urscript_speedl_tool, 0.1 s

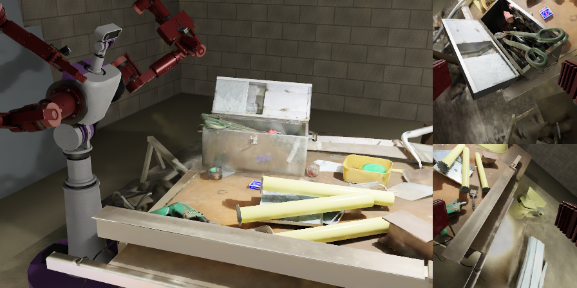R -422 318 1486, 82 52 -22, 2 -42 -91, 92. L -115 365 2314, 63 75 -17, -66 41 -63, 92. Base. Head 0 29. Camera 904, 0 34 94, 100 0 0

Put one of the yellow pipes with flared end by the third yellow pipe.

speedl(in_tool([0.000, 0.000, 0.000, 0.00, 0.00, 0.00]), a=5) # right
rq_move(0) # right
speedl(in_tool([0.000, 0.000, 0.000, 0.00, 0.00, 0.00]), a=5) # left
rq_move(0) # left
set_base([0.051, -0.006, 0.02])
set_head([0.00, 0.00])
